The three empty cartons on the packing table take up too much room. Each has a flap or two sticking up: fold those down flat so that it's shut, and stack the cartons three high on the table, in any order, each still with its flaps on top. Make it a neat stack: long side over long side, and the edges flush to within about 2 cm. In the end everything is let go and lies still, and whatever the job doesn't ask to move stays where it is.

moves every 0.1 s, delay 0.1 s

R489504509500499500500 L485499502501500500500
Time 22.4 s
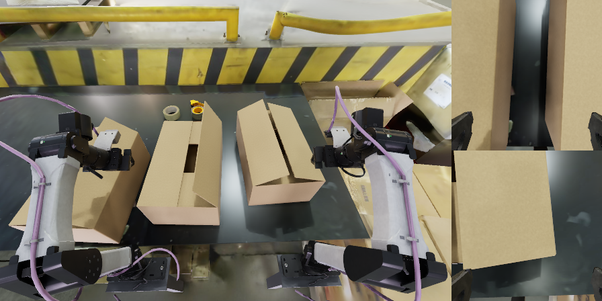C551 R586633345503587549600498499090 L407635343499590544600499504090

R477508518500498500500 L470498504502501500500
R468512526500497500500 L459497507503502500500
R477511522 L471495508504504500500
R479511523 L474493510505506501500
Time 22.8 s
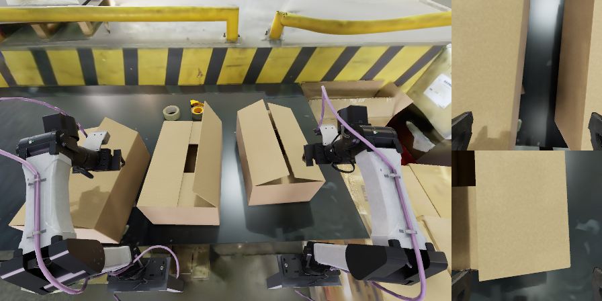C551 R579635350500587549600497504090 L396636343497590543600499509090

R477510524501502500500 L471490510507507501500
R470511528501500500500 L462489512507506501500
R477509523 L471492511506506501500
R480508522 L473493512506507501500
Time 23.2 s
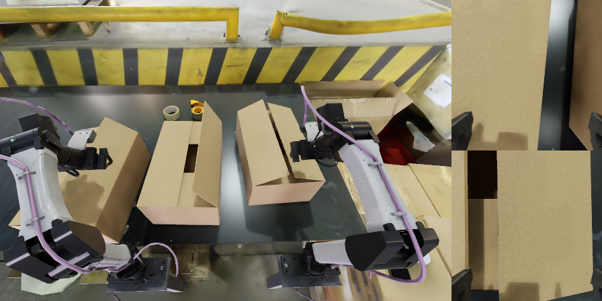C551 R571640357499588548600497507090 L385636345497589546600499508090

R479507523503502501500 L471492511506507500500
R474509526502500501500 L461489512507506500500
R480507521 L471493509505505500500
R485511518 L474497508505506499500
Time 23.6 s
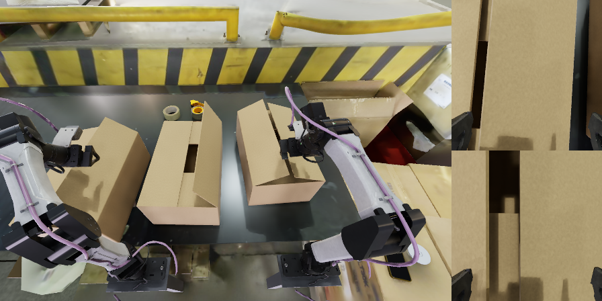C551 R564644363499588547600497508090 L373634348497587550600500505090

R488514515504501501500 L474497507505506499500
R488518514503501501500 L469496508506505499500
R491532509 L468505507505504499500
R495538508 L473513508504505499500
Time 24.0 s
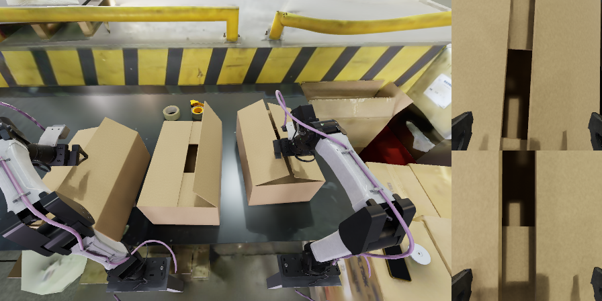C551 R560649367498588548600498508090 L363635350498585552600500504090

R497532505 L482510508504505499500
R498521505503501500500 L487518508505505500500
R497512507505501500500 L491526507505504500500
R497511505504500500500 L495537506504503500500
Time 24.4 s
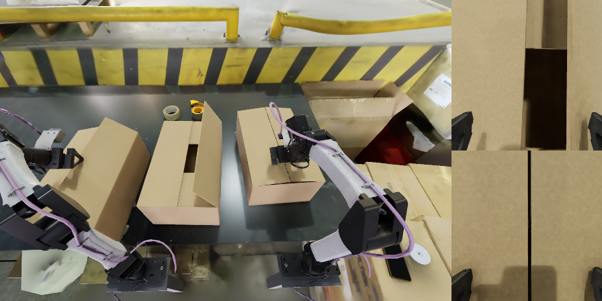C551 R560660367499589546600497508090 L357641351501585553600498501090

R498511503503500501500 L497538505504502501500
R498505503503500501500 L497521505506502503500
R498506501 L497514506507502505500
R499507500 L496513506507501505500
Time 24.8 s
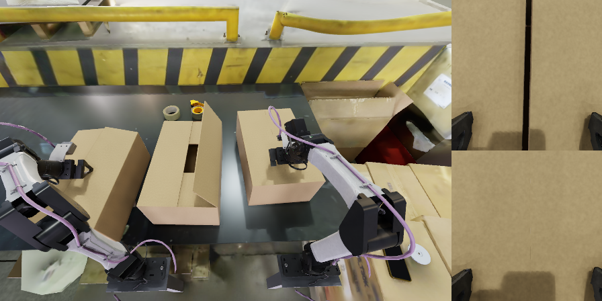C551 R559663368498587549600497508090 L357657351504586551600495500090

R497492499 L498513505506501504500
R494477497499499500500 L498510505505501503500
R500500500500500500500 L500500500500500500500
R500500500 L500500500
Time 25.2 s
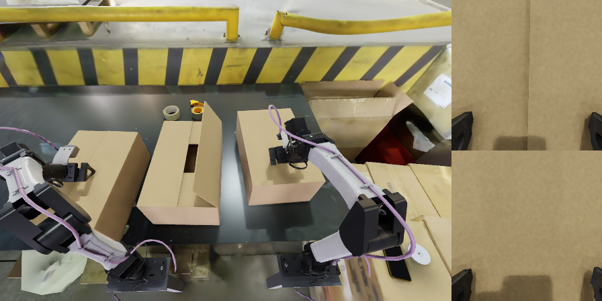C551 R559660369498586550600498508090 L356660351502585553600498500090

R502510496
R500501498
hold
hold
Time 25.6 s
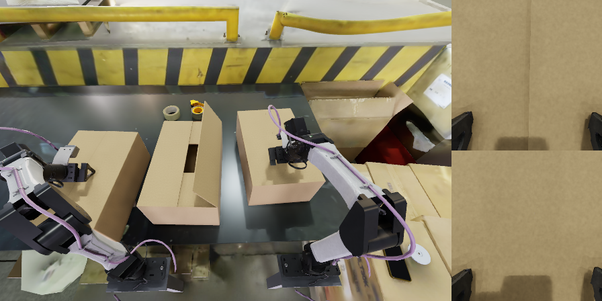C551 R559661369498587550600498508090 L356660351501585553600499500090

hold
hold
hold
hold
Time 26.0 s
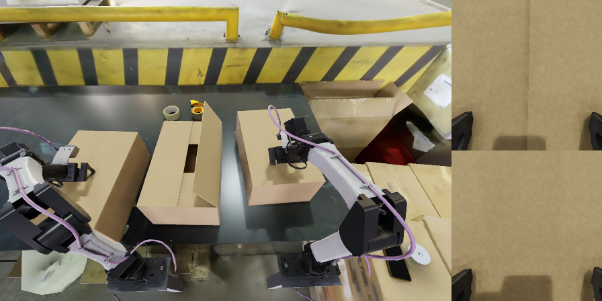C551 R559661369498587550600498508090 L356660351502585552600497500090

hold
R491488498500498501480 L503493501501501501489
R481477496500495501480 L506486502501502501489
R475470495501494502489 L507481503501503501493
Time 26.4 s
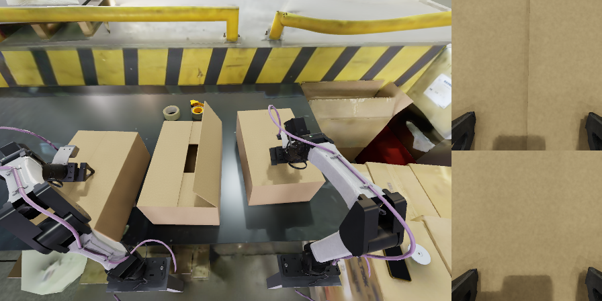C551 R558660368498587550600498509076 L356660351502585552600497500083

R466473494501491503478 L513483505503507503493
R463483490499490503478 L520489507504511504493
R459487488498488503488 L526494507504515504500
R469492492498491503500 L523494505504512503500
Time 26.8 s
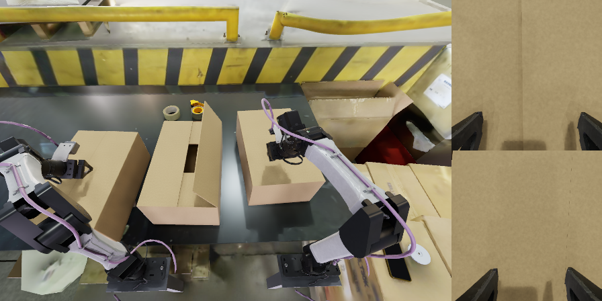C551 R548651368491585552598499518050 L358657353503585553600500494073

R468493494498491503481 L523492505506513504488
R464493493498490504481 L526492505506515504488
R455490492499487504489 L529492507507517505493
R464492493499490504500 L523491507507514504500
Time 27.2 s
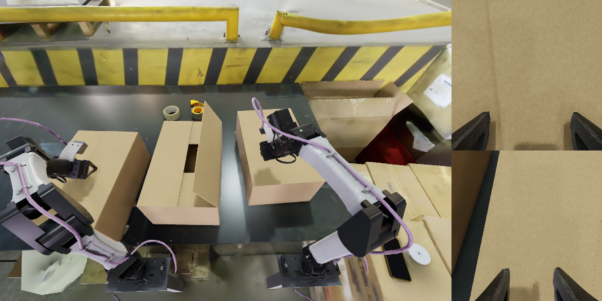C551 R538648366485584552596501527032 L364656354507584554598503482062

R465493494499490504485 L524492507507514504487
R463493493498489504486 L524492507508515504488
R455491492499487505492 L528492509508518505493
R463494493499489504500 L523492507508514504500
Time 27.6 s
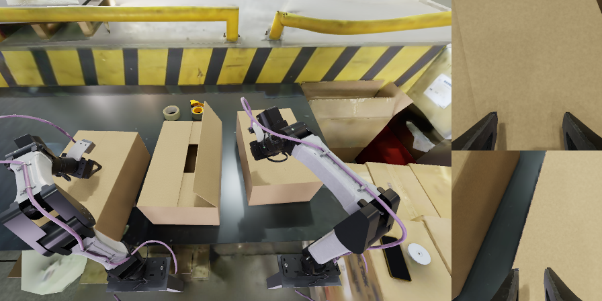C551 R527645365477583551593503537018 L370656356512582555595506470050

R463495493499489504491 L523491507508514504489
R461494493499489504492 L524492507508515505489
R453492493499487505500 L528492509509517505494
R462494492499489504500 L523492507508514504500
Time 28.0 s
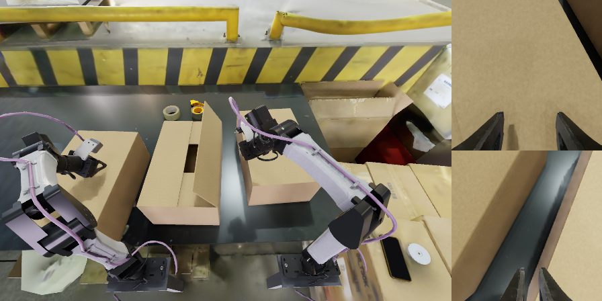C551 R515642363469582549588506547010 L375655359517581556590511458040

R463495492499489504500 L523493506508514504490
R461495492499488504500 L524493507508515505490
R452493491500486504500 L529493508508517505494
R462496492499488503500 L524493506508514504500
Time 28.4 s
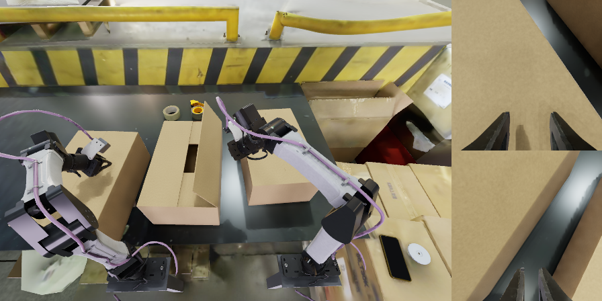C551 R504640362461580546583508555010 L381655361521579557583516447030

R463502493499488502490 L525494506508515504492
R461506494499487502490 L528495507509518504492
R462507495500487502500 L528494508509517504495
R458514495500485501500 L533495509509520505493
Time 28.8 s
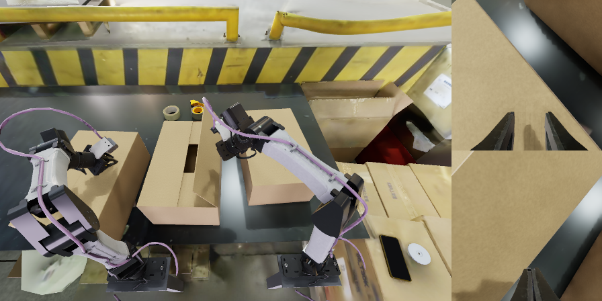C551 R493640361456579542578510562000 L387655363527578557574521436023

R457517499501485501500 L535497510510522505494
R464511502501488502500 L529497507508518504500
R463513503502485502500 L531498507509519504494
R462514503502483503500 L533500508509521505494
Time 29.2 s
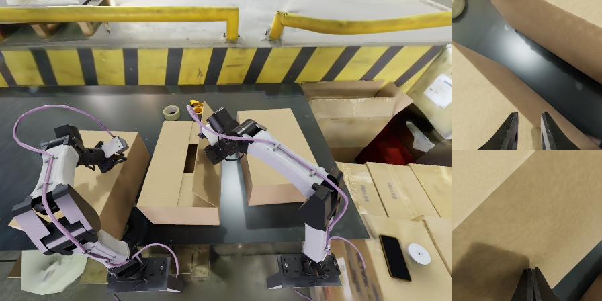C551 R483645361453580536571510570000 L396655366533576555559529425016

R459519500503479503500 L539502511509525505493
R459526496503476503500 L543503512510527505500
R464528492503476503500 L541505513509527505491
R468526491503476504500 L539505513509527506494
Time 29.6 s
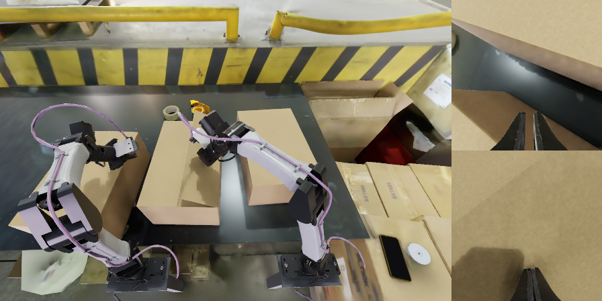C551 R475652362448580530559509580000 L406656369541575552538537415003

R476523492503481504500 L527502510508519504500
R482523493501485504500 L515497506507511501500
R486522495501488503500 L506494503506505500500
R487519496500489503500 L503494502504503499500
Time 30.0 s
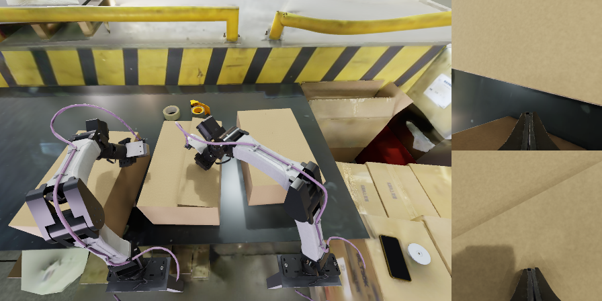C551 R470657361443578524548508588000 L414658372546575547521542412000

R488518496500490503500 L504494501504502498500
R489520497500491502500 L504495501503502498500
R491519497499492501500 L504495501503502498500
R492515498499494501500 L504495501503502498500
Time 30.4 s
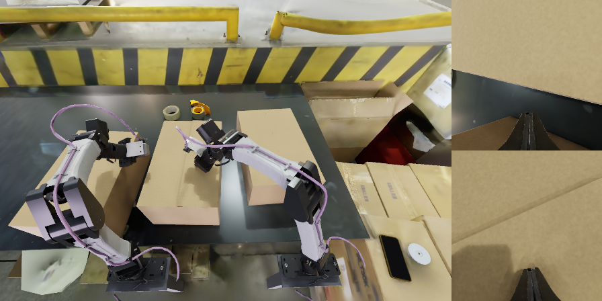C551 R469660361441577522543507590000 L414658372546575547520543412000

R494500498500491502500 L504495501503502498500
R495489498500487502500 L504495501503501498500
R509487503501485501500 L504495501503501498500
R523490510501484501500 L504495501503501498500
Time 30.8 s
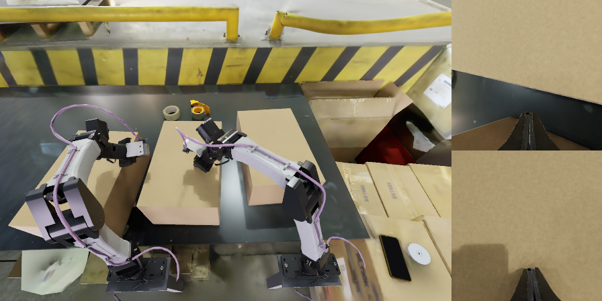C551 R468658361438576520537506593000 L414658372546575547519543412000

R533500510499485498500 L504495500502501497500
R537502510499485498500 L504495500502501497500
R535500507500484499500 L504496500502501498500
R533500505500484500500 L503496500
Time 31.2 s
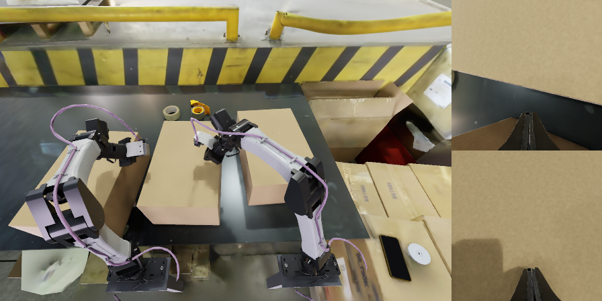C551 R479658367439578515529505595000 L415658372547575547519544412000

R524498502500486501500 L503496500
R520497501500488501500 L503496500
R515496499500488502500 L503496500
R514497499500489502500 L503496500
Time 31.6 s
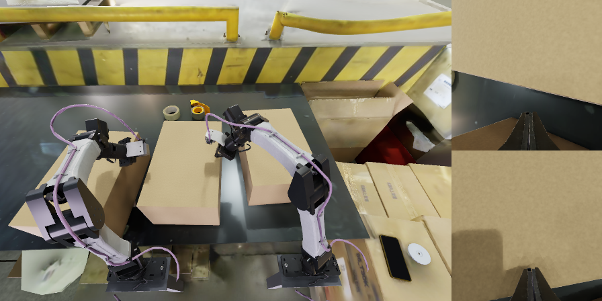C551 R489658371440579511522503597000 L415658372547574548519544412000

R512498498499490502500 L503496499
R511499499499492501500 L502497499
R507499499498492502500 L501498499
R505500498498492502500 L501498499
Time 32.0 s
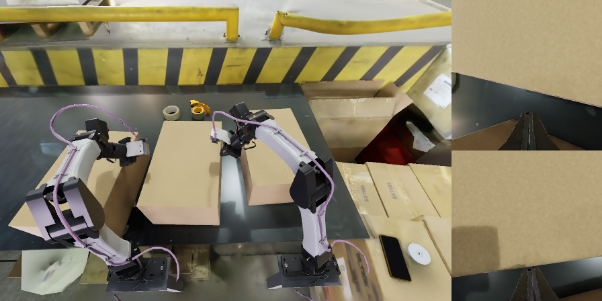C551 R494657373440579509517501599000 L415657373548574548519544413000

R504502498497493502500 L501498499
R505506498497494501500 L501498498
R505507498496494501500 L501498498
R502506497496495502500 L501499499
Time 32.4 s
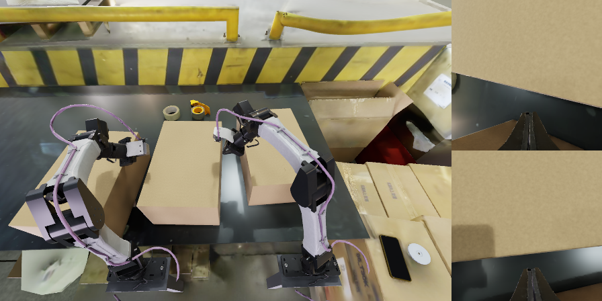C551 R497656373440579509514500599000 L415657373548573548519544413000

R499506496496495502500 L501499498
R497505495496496502500 L501498498
R496505495496496502500 L501499498
R496505495496496502500 L501499498
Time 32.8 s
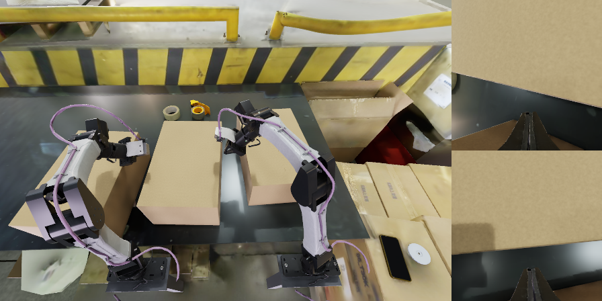C551 R498656374440580508513500599000 L415657373548573548519545413000

R496505495496496502500 L501499498
R496505496496496502500 L501499498
R496505496496496502500 L501499498
R496505496496496502500 L501499498
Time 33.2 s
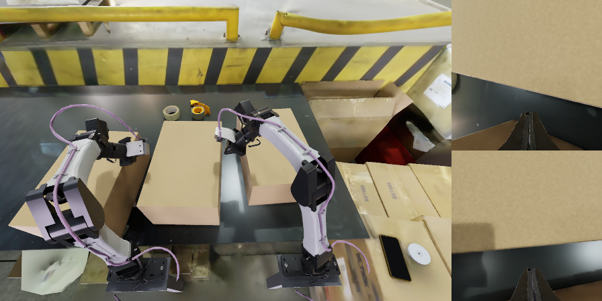C551 R498656374440580508512500599000 L415657373548573548519545413000

R496504496496497502500 L500499498
R496504496496497503500
R496504496496497503500
R496504496496497502500 L500502499
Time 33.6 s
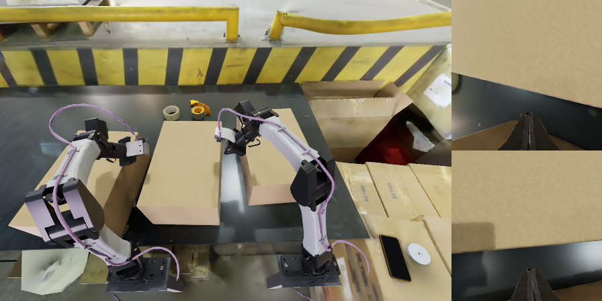C551 R498656374440580507512500599000 L415656373548573549519545413000

R496504496496497502500 L500502499
R496504496496497502500
R496504496496497502500
R496505496496497502500
R496505496496497502500
R497504497497497502500
R497503497497498502500
R497502497497498502500
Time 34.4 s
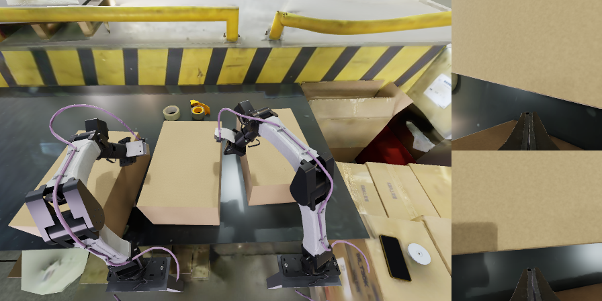C551 R498657373440580506511501599000 L415657373548573548519545413000

R497502497498498502500
R498503497498498502500
R498503497498498502500
R498503497498498502500
R498503498498498502500
R497515497498498502500 L500512500
R498525498498498501500 L500522500
R499524498 L500521500
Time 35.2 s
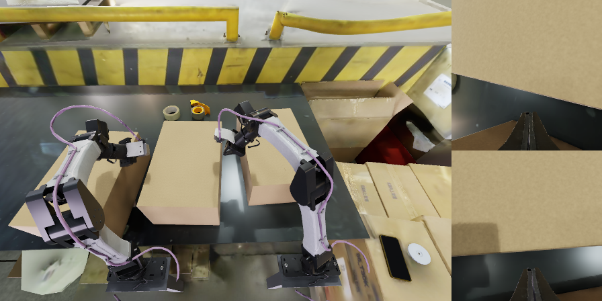C551 R497659373439579504511503599000 L416659372549573548519544412000

R498518501 L498518503
R496514503502499503500 L497514506503501501500
R497515502501499503500 L498516505503501501500
R497512501501499503500 L498516505
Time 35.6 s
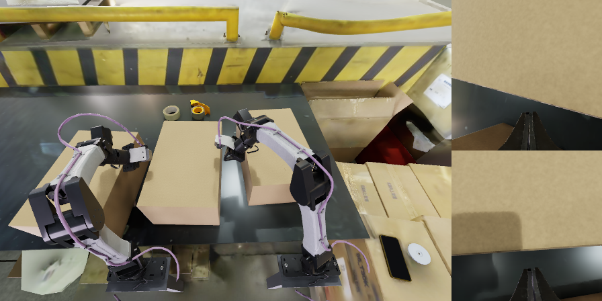C551 R498667372440580502510505599000 L416665371549573547519543412000

R497505502502499503500 L498512505
R496504501502499504500 L498510505501501500500
R496503501501499505500 L499510505501502498500
R496504500501499506500 L501513503500502497500
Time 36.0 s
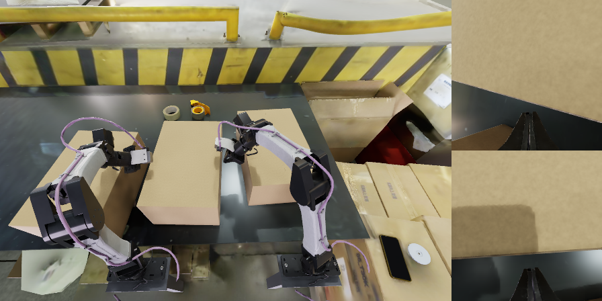C551 R497671372440580503510504599000 L416667372549573548519545413000

R495503500501499507500 L502516502499503496500
R495502500501499507500 L502517502499503496500
R495498500501499506500 L501514503499502497500
R495493501502499505500 L500511502
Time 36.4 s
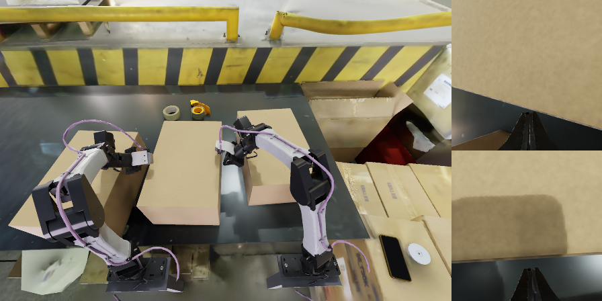C551 R497675372438578502510505599000 L417670372552571548518545413000

R496492500501499504500 L500508502
R498493499501500503500 L499507502
R499493498500500503500 L499507502
R499494498 L499508501
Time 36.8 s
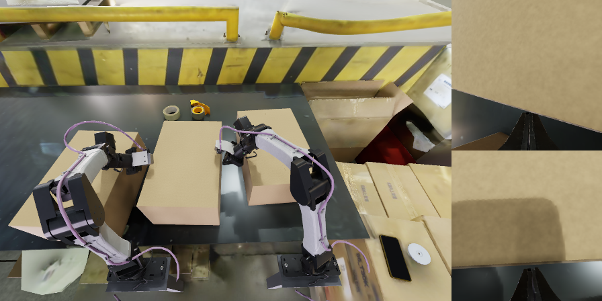C551 R496675373436577503509504599000 L417670372553570548518545413000

R499493498 L499508501
R499493498 L499508501
R499494498 L499508501
R499494498 L499507501
R499494498 L499507501
R499494498 L499504501
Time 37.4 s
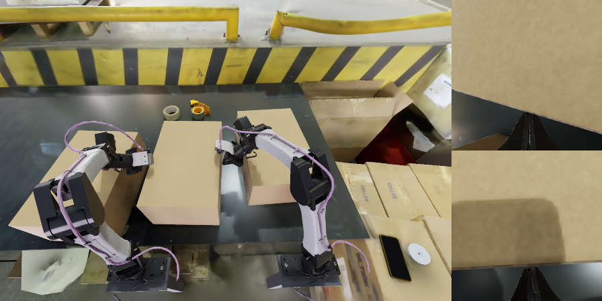C551 R496675373436577503509504599000 L417671372553571547518545412000

R499494498 L500502501
R500494498 L500502501
R500494498 L500502501
R500494499 L500502501
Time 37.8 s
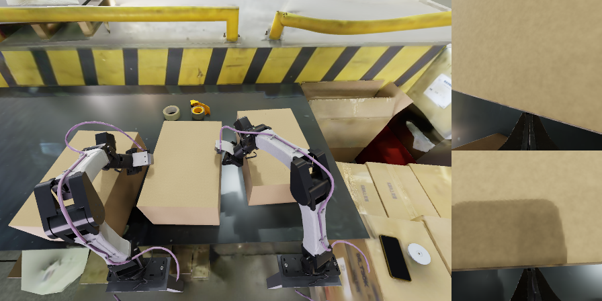C551 R496675373435576502509505599000 L417672372553571547518545412000

R500493500 L500502501
R500493500 L500502500
R500493500
R500493500
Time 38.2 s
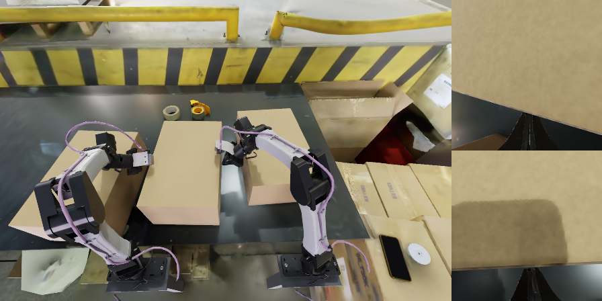C551 R495675372435576502509505599000 L417672372553571546518544412000

R500493500
R500494500
R500496500
hold
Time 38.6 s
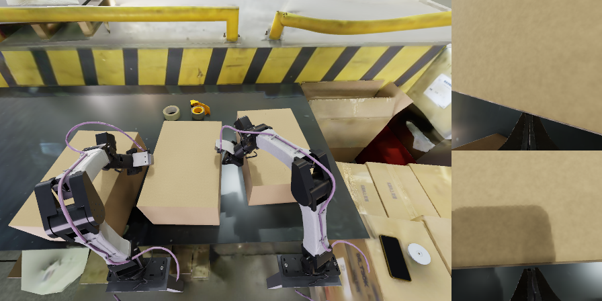C551 R495674372434575503509504600000 L417672372553571546518544412000

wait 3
R497501500 L503499501
R493502500 L507499501
R490501500501499501500 L510499500
R488500500 L511498499500501499500
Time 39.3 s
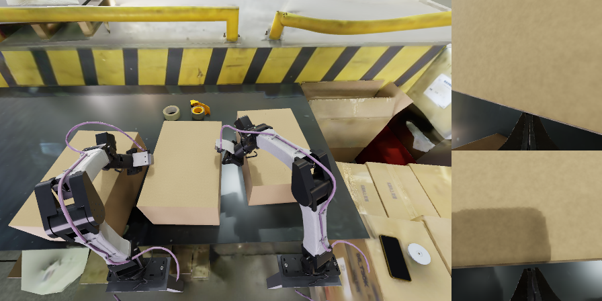C551 R495673372434575503510505599000 L417672372553571547518544412000

R486498500502498503500 L513496498500502498500
R485496498502497504500 L512493498500502496500
R484495498502496505500 L514492497500503495500
R482492498502495506500 L517492496500504493500
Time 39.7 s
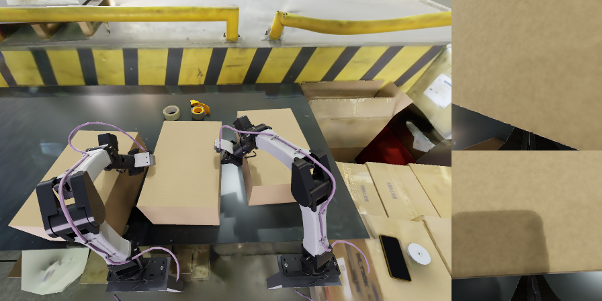C551 R494673372433575503510504599000 L419673372554571546518544412000

R479490497503494508500 L520490495500505492500
R477488497503494509500 L523489494500505491500
R475486496504493510500 L525488494500506490500
R472485495504492511500 L527488494500506490500
R470483495504492512500 L529487493500507489500
R468481494505491513500 L531486493500507488500
R467480494505491513500 L532486493500508487500
R467481494505491513500 L531486493500508487500
R468481494505491513500 L531486492500508487500
R468481494505491513500 L531486493500508487500
R468481494505491513500 L532486493500508487500
R467481494505491513500 L531486492500508487500
R467481494505491513500 L531486492500508487500
R468481494505491513500 L532486493500508487500
R468480494505491513500 L532486492500508487500
R469471492500492516500 L534477490502508483500
R471462489495492520500 L536468488504509478500
R473455487488493523500 L537460485504510472500
R474449487483494525500 L537451483504510467500
R476446487481495525500 L535443483504510465500
R479450486478495524500 L533436485505509464500
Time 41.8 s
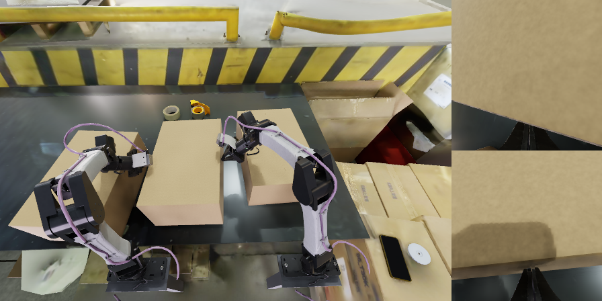C551 R495665372426567499511514598000 L420670369563563545522540411000

R480457485479495521500 L530432489506508466500
R481461484481496518500 L528433491506507468500
R480466484486495515500 L527439492505507472500
R479468485490495513500 L526445493504506475500
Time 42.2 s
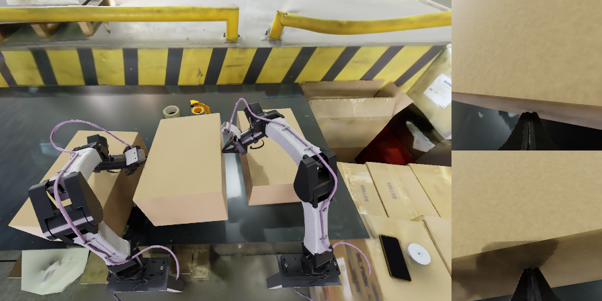C551 R495653373418557494513529595000 L422659368575549545529537412000

R478473488494494512500 L525454494504506480500
R477478489497493511500 L524461494503506483500
R476484488498492510500 L523466495503506485500
R476487488498492510500 L523467495503506486500
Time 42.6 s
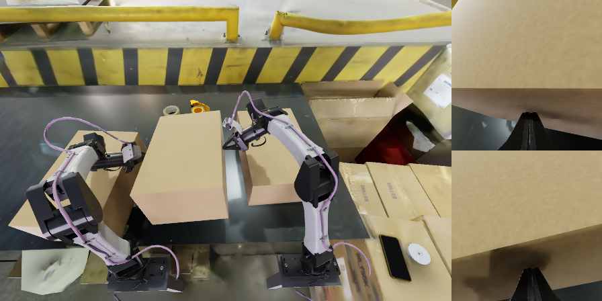C551 R496648373416554494515533593000 L423654368578543545531536412000

R476489488498492510500 L522470495503506486500
R476490488498492510500 L522470495503506486500
R476490488498491510500 L522470495503506486500
R476490488499491510500 L522471495503506486500
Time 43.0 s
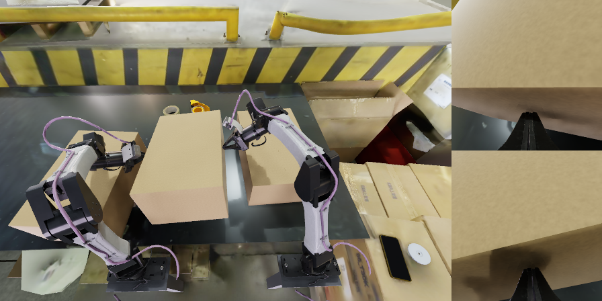C551 R496648372416554494515533593000 L423653368578543545532535412000

R476490488499491510500 L522471495503506486500
R476491489499492510500 L522471496504506487500
R476491489499492510500 L522471496504506487500
R475491489499491511500 L522471496504506487500
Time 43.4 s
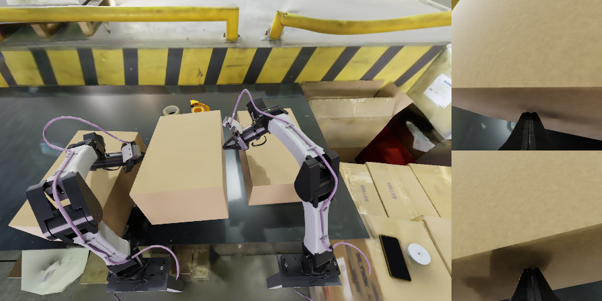C551 R496647372416555494515534593000 L423653367578543545531535412000

R475491489499491511500 L522471496504506487500
R476488489499492511500 L523468495503506485500
R477486488498492511500 L523466495503506484500
R478479488498493511500 L524460495502505482500
R479472488498494511500 L524455495502505481500
R480464489499495512500 L526448494502506479500
R481458490501496512500 L527442494502506478500
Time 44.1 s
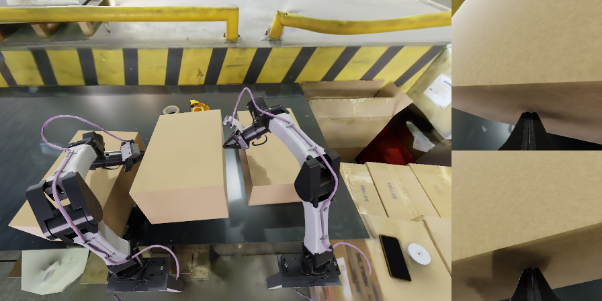C551 R496646373416554495517535592000 L424651368580540545532534412000

R483450492504498512500 L529435494501506477500
R484442493507499513500 L531431493500507477500
R487431492511500514500 L533426494498507479500
R490423492514501514500 L536424494497508480500
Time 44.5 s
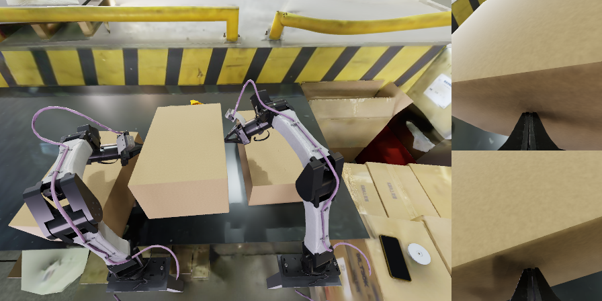C551 R498638375415552500522535591000 L425639369583533546535533413000

R494420492516502515500 L538428496496508482500
R496421493518502514500 L539433497495508484500
R499429492516502514500 L542437499496509486500
R501435494516502513500 L543437501498510489500
